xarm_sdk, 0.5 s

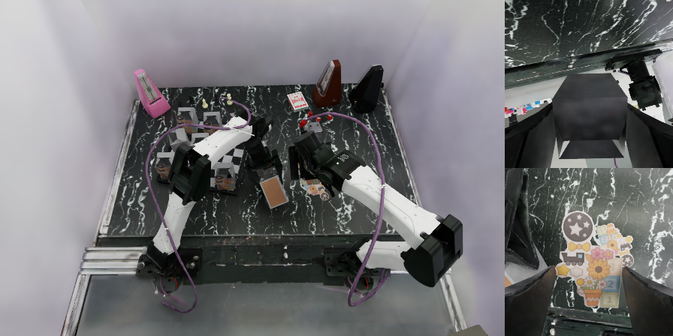R 263 -145 183, 64 8 -77, 13 -99 0, 72. L 247 -37 113, -42 -38 -82, 27 -92 28, 62. Camera -157 -3 956, 48 3 -88, 0 -100 -3
right.set_servo_cartesian([263.2, -144.6, 182.9, -180.0, -39.9, 7.3])
right.set_gripper_position(688)
left.set_servo_cartesian([246.7, -37.0, 112.5, 161.1, 29.4, 6.8])
left.set_gripper_position(595)

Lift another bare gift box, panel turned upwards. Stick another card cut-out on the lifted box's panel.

right.set_servo_cartesian([200.8, -122.4, 224.4, -176.2, -46.2, 13.6])
right.set_gripper_position(654)
left.set_servo_cartesian([199.5, -47.6, 108.3, 167.9, 46.2, 15.7])
left.set_gripper_position(557)
